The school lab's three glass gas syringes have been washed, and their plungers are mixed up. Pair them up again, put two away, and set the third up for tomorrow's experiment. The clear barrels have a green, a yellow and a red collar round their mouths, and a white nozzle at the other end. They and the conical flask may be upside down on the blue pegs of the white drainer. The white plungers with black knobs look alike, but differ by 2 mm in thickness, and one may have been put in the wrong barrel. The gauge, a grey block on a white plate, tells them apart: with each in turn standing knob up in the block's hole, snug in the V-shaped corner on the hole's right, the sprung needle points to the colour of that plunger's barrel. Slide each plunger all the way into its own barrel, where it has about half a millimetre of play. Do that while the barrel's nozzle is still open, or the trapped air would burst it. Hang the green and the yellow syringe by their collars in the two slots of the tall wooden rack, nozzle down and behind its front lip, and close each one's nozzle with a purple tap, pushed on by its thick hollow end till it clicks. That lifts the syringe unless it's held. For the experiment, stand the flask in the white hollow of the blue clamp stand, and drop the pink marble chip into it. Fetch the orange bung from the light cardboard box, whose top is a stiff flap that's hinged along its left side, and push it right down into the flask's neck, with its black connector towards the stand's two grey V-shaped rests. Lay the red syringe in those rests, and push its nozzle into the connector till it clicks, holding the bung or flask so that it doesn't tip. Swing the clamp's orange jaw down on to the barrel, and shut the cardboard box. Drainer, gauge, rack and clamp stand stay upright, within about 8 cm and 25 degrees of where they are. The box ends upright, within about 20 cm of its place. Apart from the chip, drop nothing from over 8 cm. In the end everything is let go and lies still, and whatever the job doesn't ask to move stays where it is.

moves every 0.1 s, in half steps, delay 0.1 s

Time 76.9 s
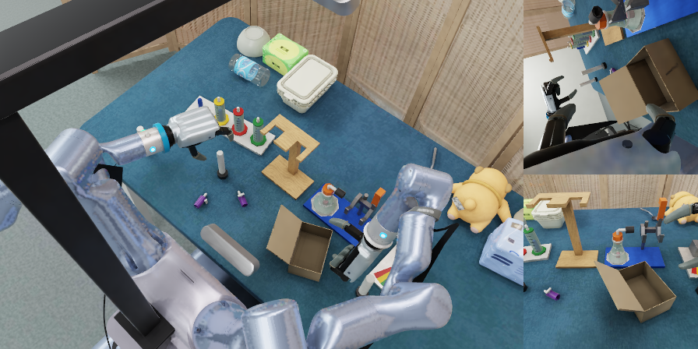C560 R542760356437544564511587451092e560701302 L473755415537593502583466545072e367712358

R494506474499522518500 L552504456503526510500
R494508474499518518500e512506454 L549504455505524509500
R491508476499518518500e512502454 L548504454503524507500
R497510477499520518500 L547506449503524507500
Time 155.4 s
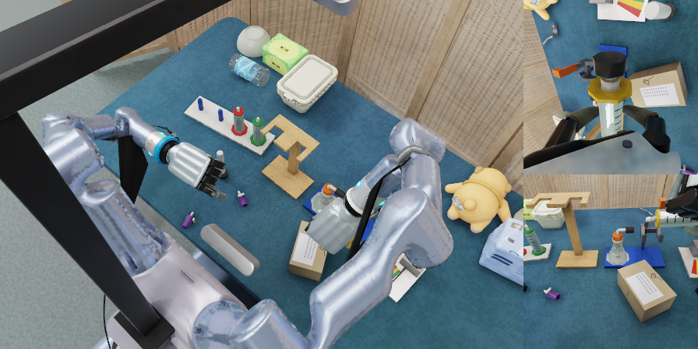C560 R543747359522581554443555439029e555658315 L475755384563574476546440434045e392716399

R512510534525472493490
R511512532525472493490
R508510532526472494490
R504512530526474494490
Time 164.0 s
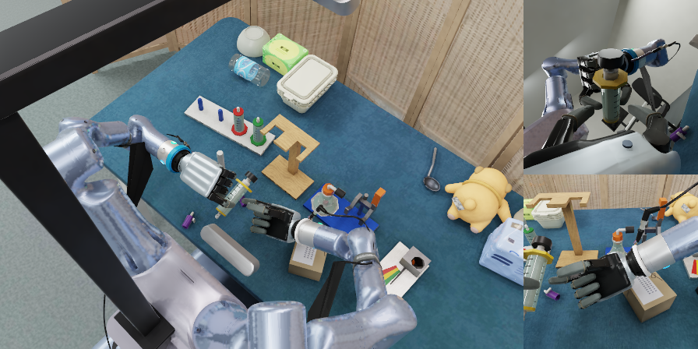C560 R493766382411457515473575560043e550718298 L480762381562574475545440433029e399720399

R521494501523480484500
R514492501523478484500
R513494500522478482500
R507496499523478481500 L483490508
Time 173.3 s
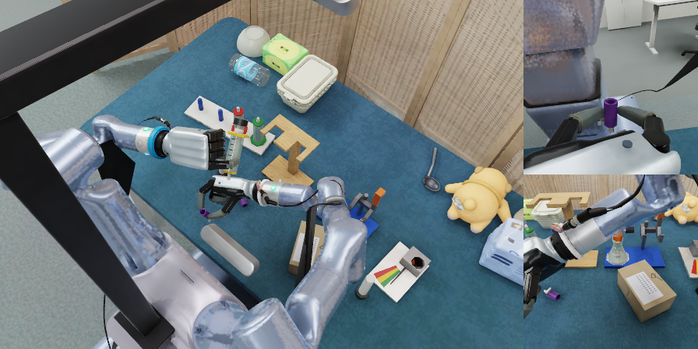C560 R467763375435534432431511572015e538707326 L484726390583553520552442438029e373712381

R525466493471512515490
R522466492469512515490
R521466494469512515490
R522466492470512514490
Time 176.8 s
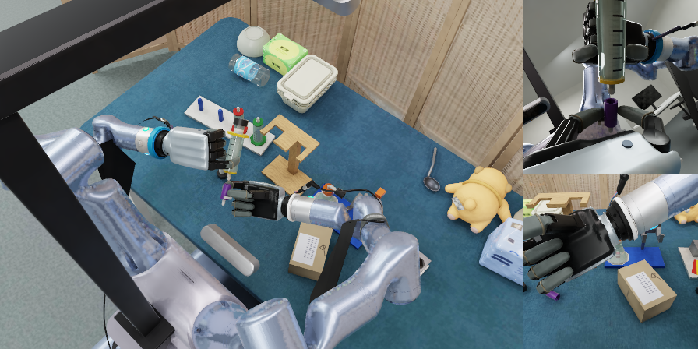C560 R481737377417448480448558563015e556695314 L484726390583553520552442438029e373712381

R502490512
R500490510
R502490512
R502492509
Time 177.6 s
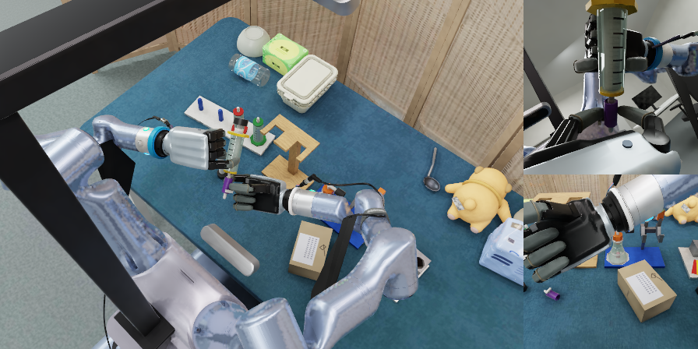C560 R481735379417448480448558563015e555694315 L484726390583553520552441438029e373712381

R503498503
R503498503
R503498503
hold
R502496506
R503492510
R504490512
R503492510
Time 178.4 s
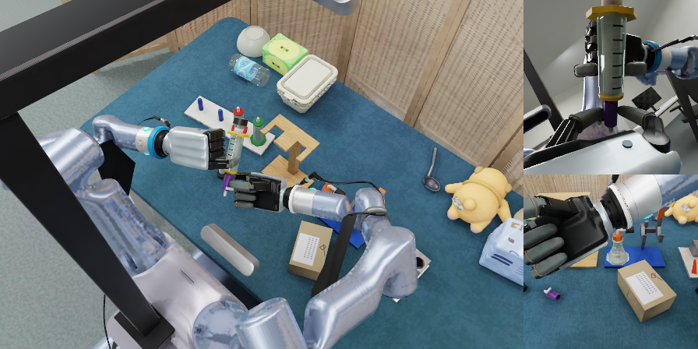C560 R482734380418447480448558563015e555694316 L484726390583552520552441438029e373712381

R503492510
R503492510
R502494509
R502494506 L499504498
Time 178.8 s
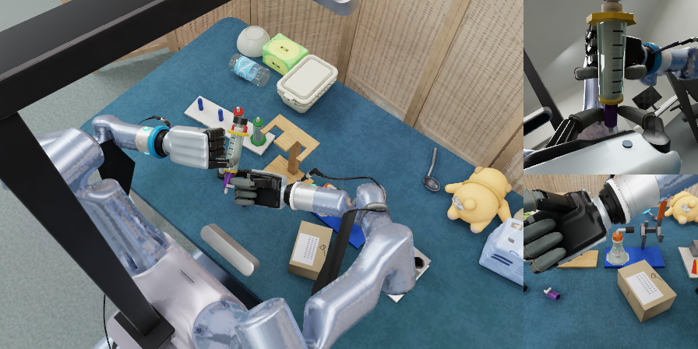C560 R482733381417448479448558563015e554694317 L484726390583552521552441439030e373712381

R502496506 L499504498
R502496506 L500504497
R502496506 L500504497
R502496506 L499504498
R502496506 L497504497
R502496506 L499504496
R501496504 L499504496
R501496504 L499504496
R501498504 L499504496
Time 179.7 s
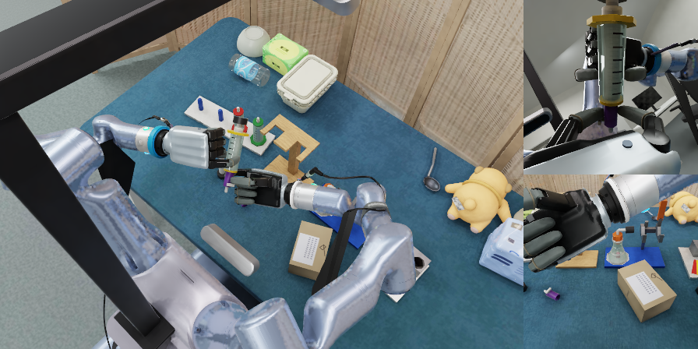C560 R482733382417447480448558563015e554694317 L484726390583552521552441439030e373712381

R501498502 L499504496
R501498502 L500502497
L500502497
L499504496
L499504496
L499502496
L499502496
L499504496
L500504497
R501498502500502500530 L500502497
R501498502500502500530 L499502496
R501498502500500500516 L499502496
R496504495500498500505 L500500500
R495504494
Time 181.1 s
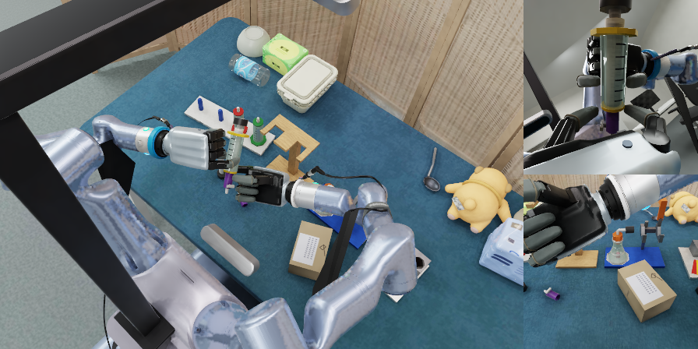C560 R483732383417447481449557564033e555693317 L484726390583553520553442438030e373712381

R495506494
R495506491 L500496503
R497506493 L500496503
R498506494 L501498504
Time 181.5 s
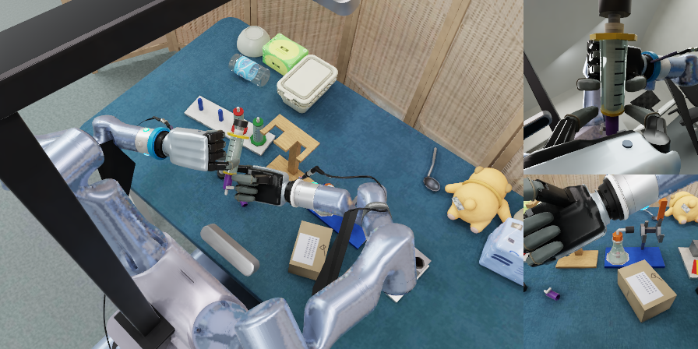C560 R483732383418447481448557564033e554694317 L484727389583553520552442438030e373712381

R522524498
R545540502
R531530500
R517518496500502484500
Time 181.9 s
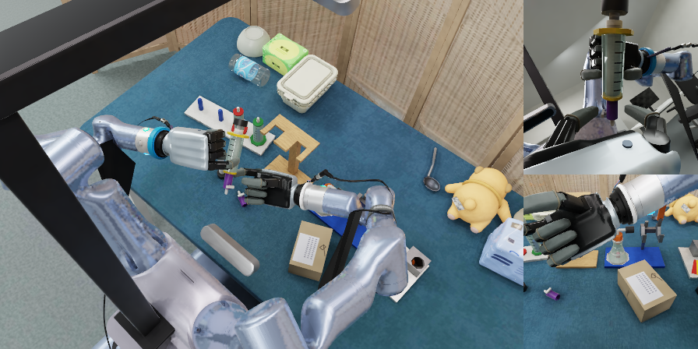C560 R488737383417447481449557564033e553696318 L484726390583553520552442438030e373712381

R525518496503504469500
R546522499505508462500 L503490510506498498490
R550522495505508462500 L507480518512496496490
R554520490507508461500 L507500505523490494490
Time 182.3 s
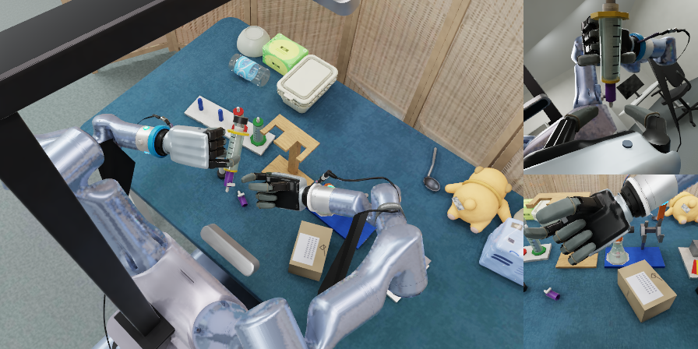C560 R493741382408465482463565567033e558688314 L484725391583551523553443437030e373713381

R556520486507508461500 L505526491532486495490
R559520483507508461500 L509550492532486495490
R560518479507508461500 L515560503532486495490
R561516477507508464500 L520564515529486497490
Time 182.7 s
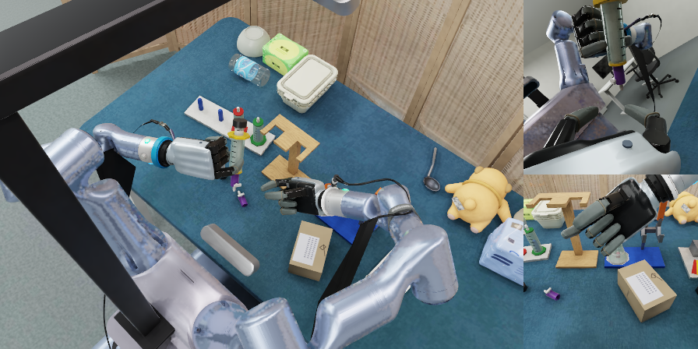C560 R504745378401492486484569571033e563674307 L486731392582539542557456431030e374717376

R558514476508506465500 L522560524527488499490
R543510483505504475500 L516544520519492498490
R542508482507504477500 L517542525519492498490
R547510475509506472500 L519548533526490497490
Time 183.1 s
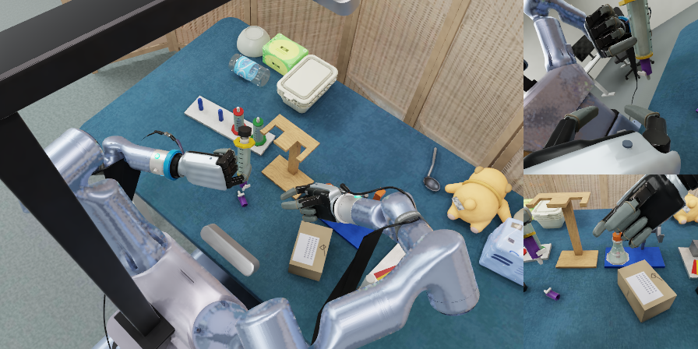C560 R513747374401514489501567575033e565664301 L490742397578529556563468429030e380723374

R545508479507506477500 L518542529520492499490
R547508475508506475500 L518540529521492501490
R553510467509506470500 L520546535530490499490
R542506476505506478500 L513538523518494501490
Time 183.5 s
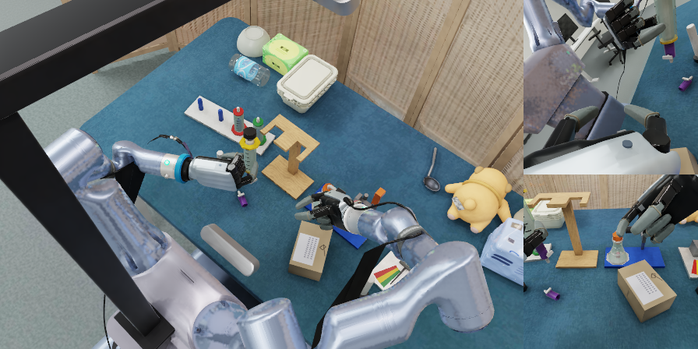C560 R522749368405532494515561578033e565658293 L493752405573517566568482429030e387728375

R544504475507506477500 L514530517518494501490
R552508463512506470500 L517532525530490499490e528508516
R541506474508506478500 L514526517518492501490e517502517
R542502476509506480500 L519514518511496501490
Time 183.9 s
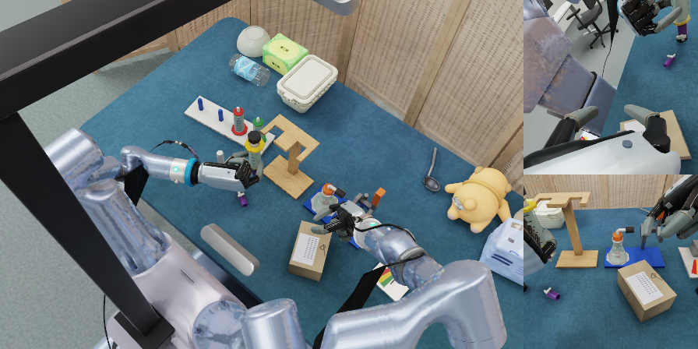C560 R530751362412547499527553580033e565654286 L495758410569505572572494431030e392730377

R551504464513506472500 L525508528517496502490
R541504472508508478500 L520506522511496501490
R540502473509506480500e496494467 L511502504
R549504463511506473500 L503502497
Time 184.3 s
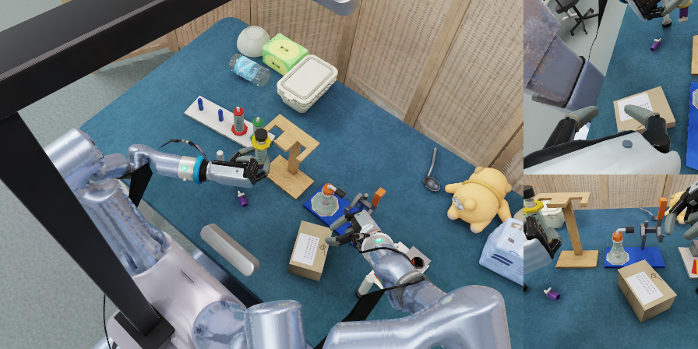C560 R539752356421561507539541582034e565653276 L499760415566499575575500434030e396731381

R540506467507504477500
R539504471509508480500 Le496492514
R548506461514508473500e498526437 Le494490515
R537504470509508480500
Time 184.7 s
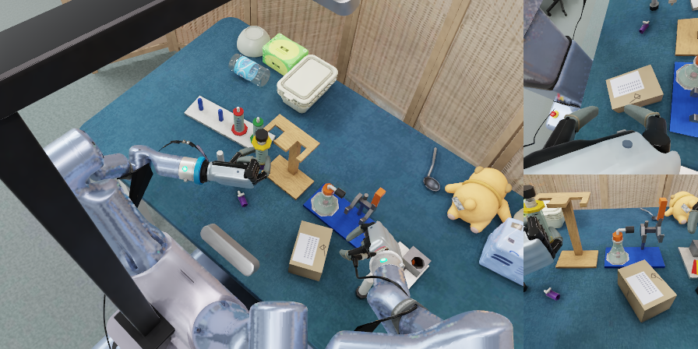C560 R548753349434574514548527583034e564655269 L500760415566498575575500434030e396730381

R536502471511508481500
R547504462514508473500
R536506471509508482500
R531504472511508481500
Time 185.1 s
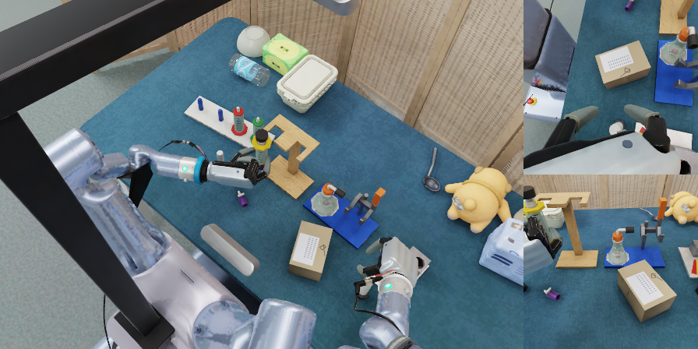C560 R556754342447582523556513582034e564660259 L500760415566499575575500434030e396730382

R547506462514508473500
R533506471510508484500 Le496492514
R533506471511508481500 Le497490515
R545506464514510473500
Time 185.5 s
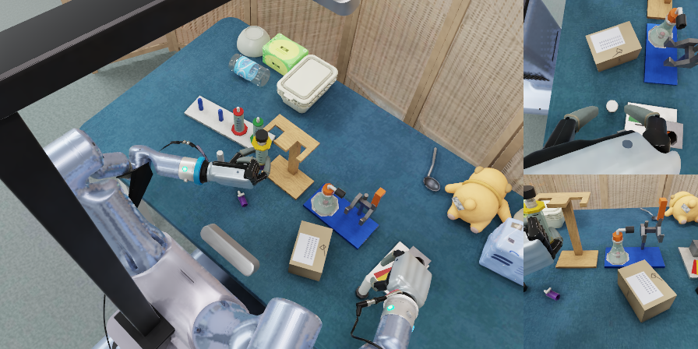C560 R564755336462587532561497579034e561667249 L500760415566498575575500434030e396729383

R533508471509510482500
R526506479509508485500
R532504476511506481500
R531508472511508481500
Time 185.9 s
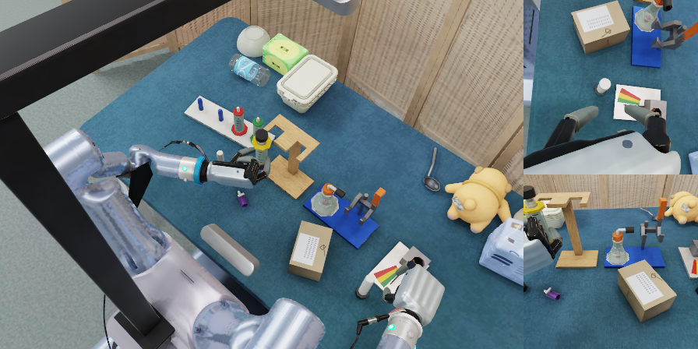C560 R572757330477588541564482575034e558675243 L500760415566499575575500434030e396729384

R517504486507506489500
R514504489507504492500
R518502488507504489500 Le497492513
R516504487504506489500 Le497492513
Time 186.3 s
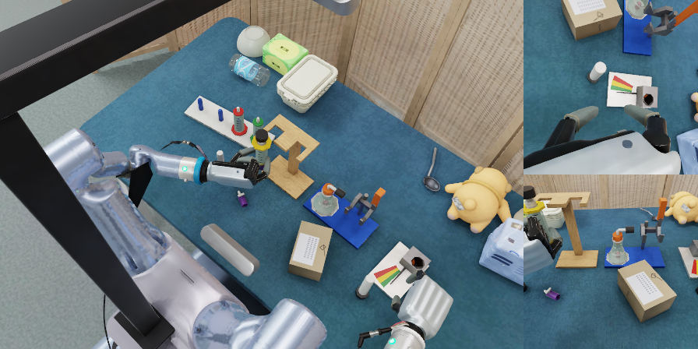C560 R576758326487588546565473571034e555681239 L500760415566498575575500434030e396729384

R511502491504504492500
R509502492503502495500
R511502491503502495500
R509502492505504493500
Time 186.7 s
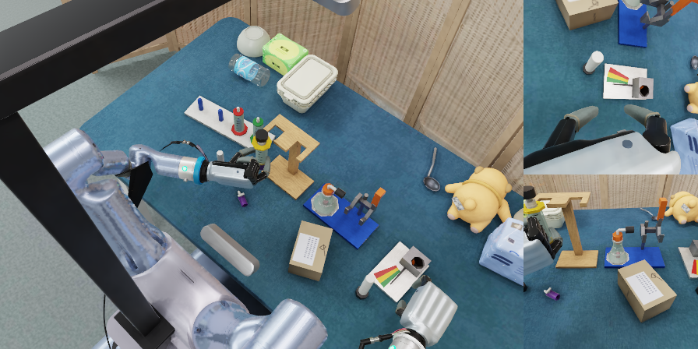C560 R579758324493587548565467569034e554685238 L500760415566499575575500434030e395728386

R509502492505504493500
R506500495
hold
hold
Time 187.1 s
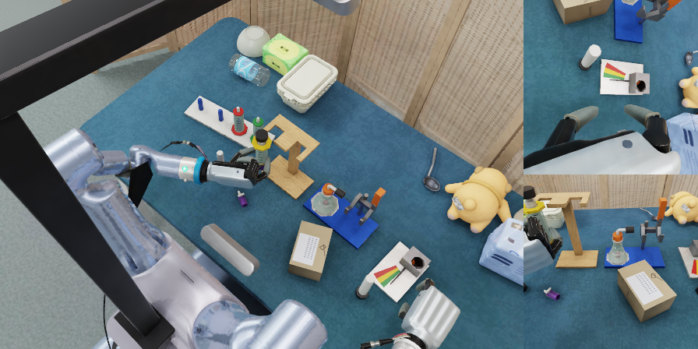C560 R580759323497586550565464567034e552687237 L500760415566499575575500434030e395728386

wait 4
L509500508
L517500517497500500490
L520498522
L522496521
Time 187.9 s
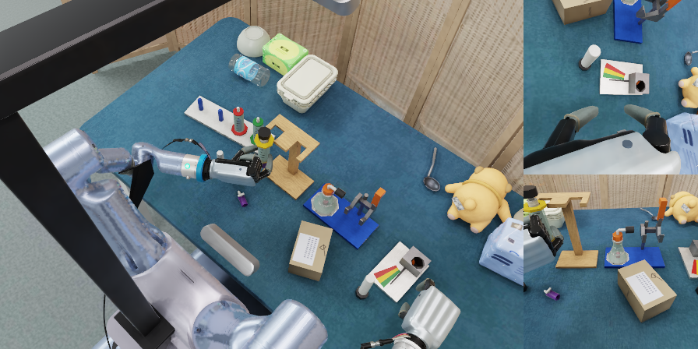C560 R580758323497586550565463567034e552687237 L502761417566499575575500434030e398728388

L524496520
L522496521
L514498514
L510498510
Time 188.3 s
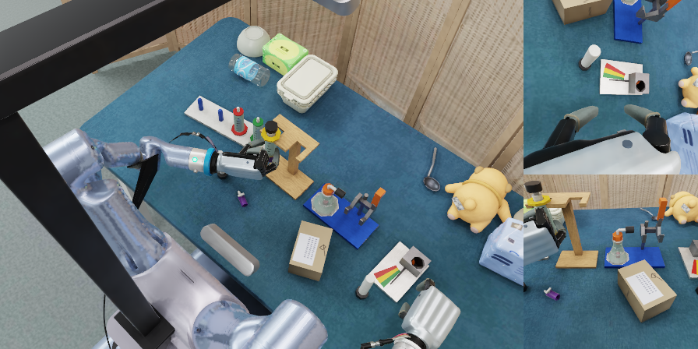C560 R580758323497586550565463567034e552687237 L506760421566499575575500434030e403728391

L510500510
L512500511
L512498508
L505502503
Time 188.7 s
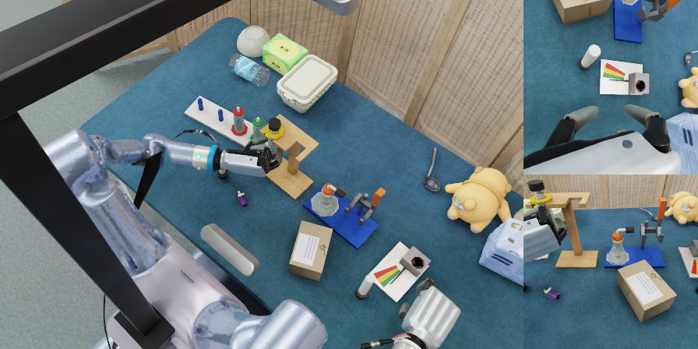C560 R580758323497586550565463567034e552687237 L508761424566499575575500434030e406728392

L502510499
L502510499e511498507
L502504499e505496509
hold
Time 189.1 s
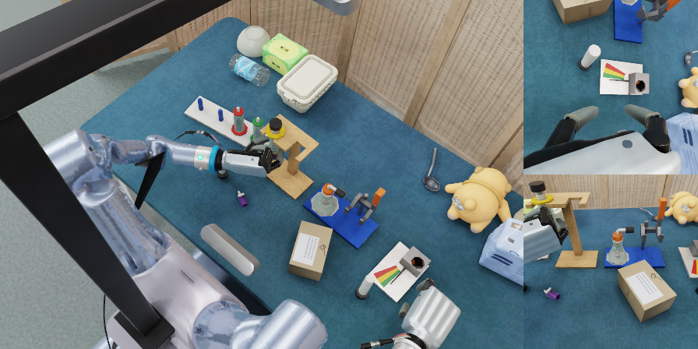C560 R580758323497586550565463567034e552687237 L508762424566499575575499434030e408728393

hold
hold
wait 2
L500502500501500502522
L500502500501500502522
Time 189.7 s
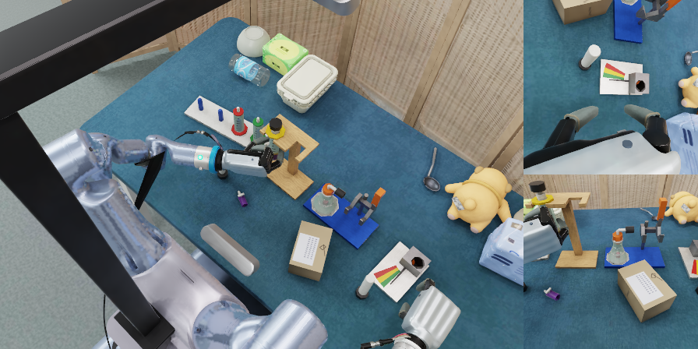C560 R580758323497586550565463567034e552687237 L508762424566499575575499434030e409727394

L500502500500500500514
L500500500500500500505
hold
hold
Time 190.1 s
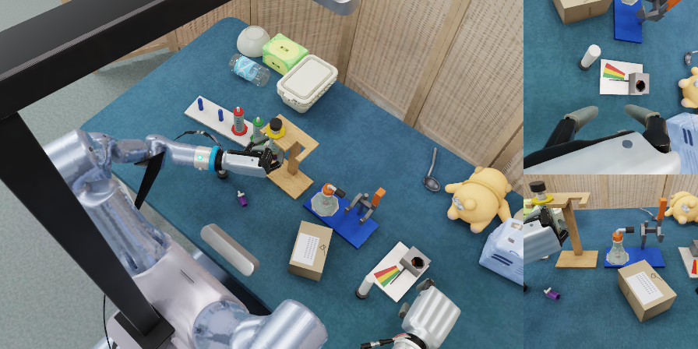C560 R580758323497586550565463567034e552687237 L508762424567499575575500433038e408727394

hold
L480500478
L459500456
L469504468
